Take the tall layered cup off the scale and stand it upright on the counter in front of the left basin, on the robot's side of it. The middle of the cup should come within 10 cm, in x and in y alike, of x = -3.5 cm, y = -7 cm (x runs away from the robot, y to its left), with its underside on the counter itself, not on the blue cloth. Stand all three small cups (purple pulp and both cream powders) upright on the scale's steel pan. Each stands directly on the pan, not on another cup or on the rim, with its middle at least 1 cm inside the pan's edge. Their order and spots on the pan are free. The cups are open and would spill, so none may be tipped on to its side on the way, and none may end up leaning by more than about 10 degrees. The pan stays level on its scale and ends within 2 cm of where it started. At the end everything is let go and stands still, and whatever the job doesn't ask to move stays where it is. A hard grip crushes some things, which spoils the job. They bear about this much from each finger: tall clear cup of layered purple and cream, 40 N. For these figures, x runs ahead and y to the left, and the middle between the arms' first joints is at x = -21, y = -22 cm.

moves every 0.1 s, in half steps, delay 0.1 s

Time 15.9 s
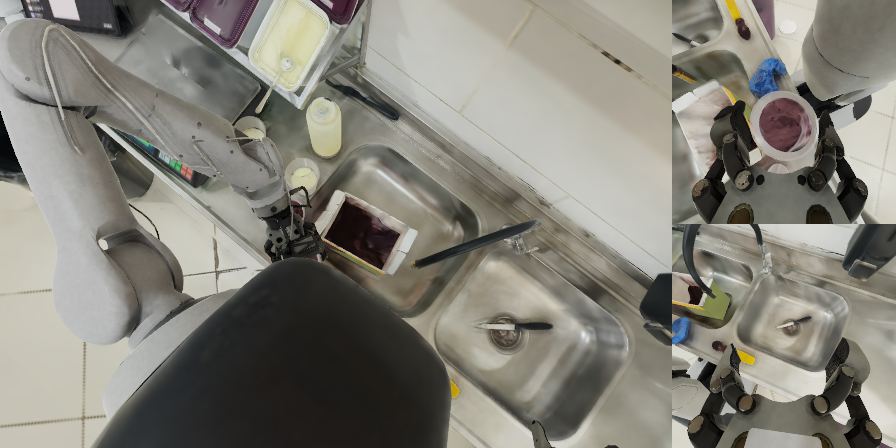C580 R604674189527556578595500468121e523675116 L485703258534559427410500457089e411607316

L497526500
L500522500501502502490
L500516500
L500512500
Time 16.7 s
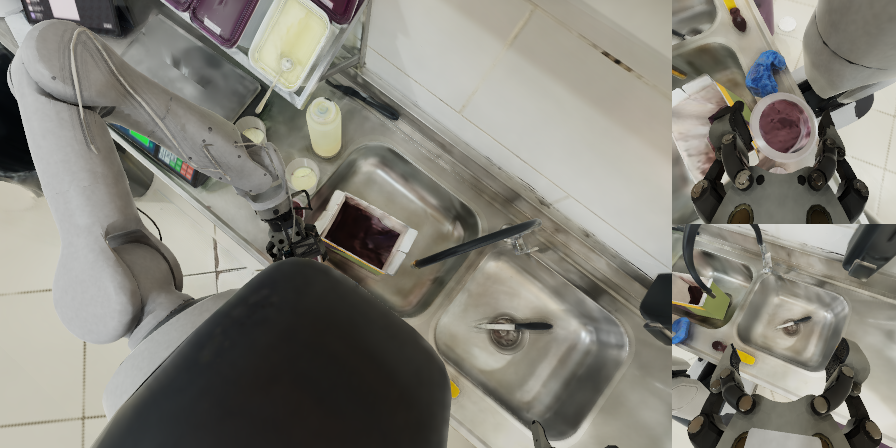C580 R604674189527556578595500468121e523675116 L484708258533560427409499458108e415609318

hold
hold
L498504501
hold
L495494510
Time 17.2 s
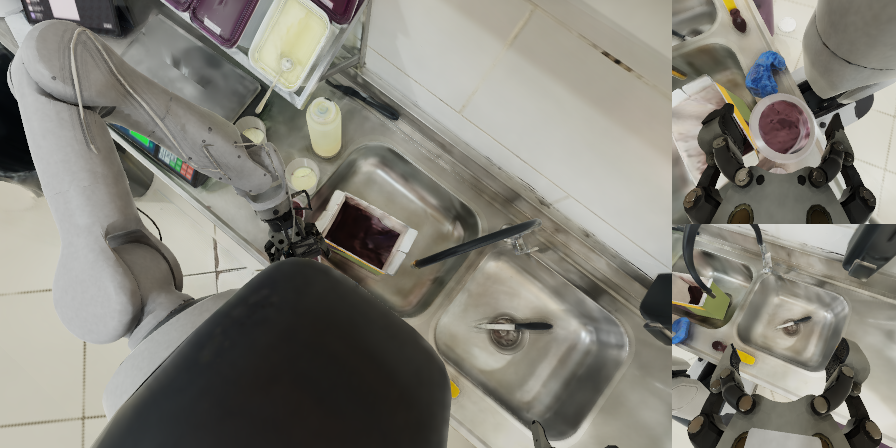C580 R604674189527556578595500468121e523675116 L484709258533560427409499458111e414609318

L493484517
L493478522
L491478521
L493478519
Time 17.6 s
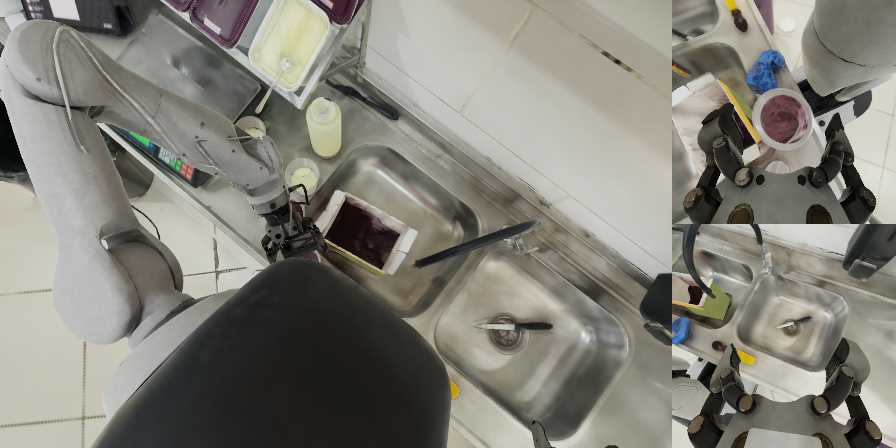C580 R604674189527556578595500468121e523675116 L483705261533560427409499458111e411607316

L495484512
L500492506
hold
hold
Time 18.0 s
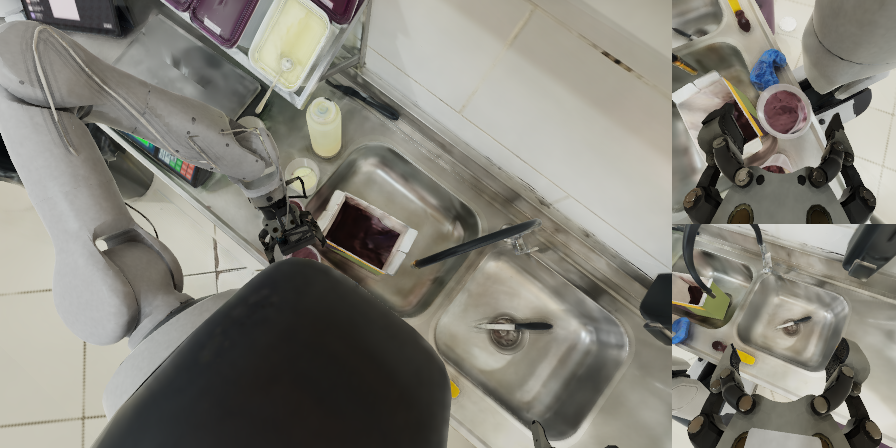C580 R604674189527556578595500468121e523675116 L482703263534560428410499457111e409605315

hold
L490504516514514501500e516478500
L470510569544542504500e553428491
L457506627567560510500e578386474
L465494631560548511500e565398465
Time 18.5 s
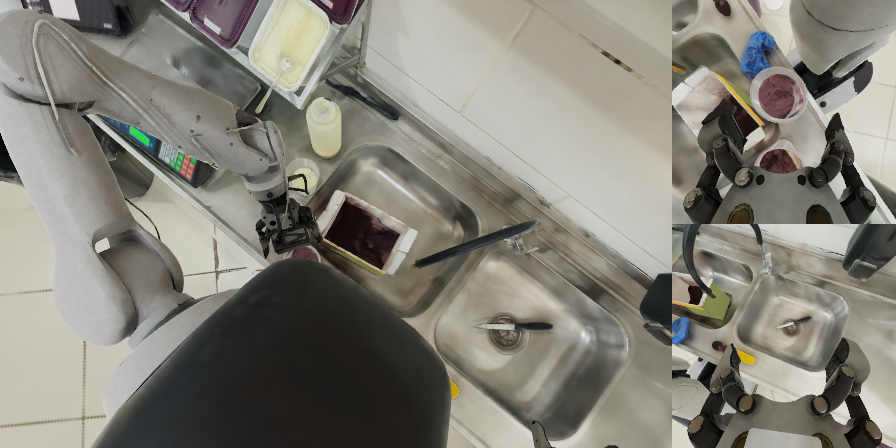C580 R604674189527556578595500468121e523675116 L476705276514578439402504482111e415597314

L485490571531520505500e528448478
L496496520510504502500
hold
hold
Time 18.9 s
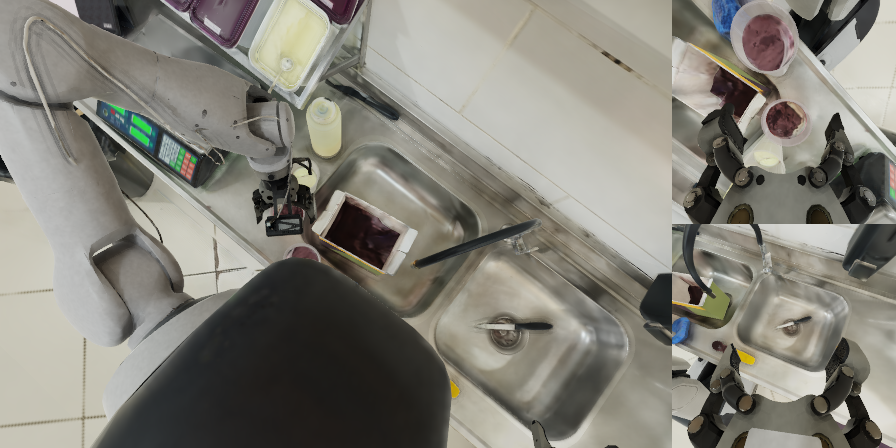C580 R604674189527556578595500468121e523675116 L474704285507586450400503492111e421588310

hold
hold
L500512503
L498524507
L498530510
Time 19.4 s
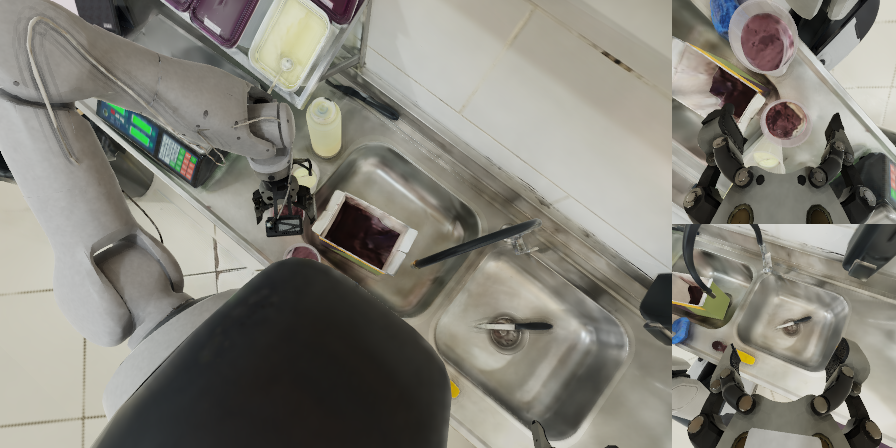C580 R604674189527556578595500468121e523675116 L474706285507586450400503492111e422589311

L498530510498498501500
L498528510
L497528508
L498522507
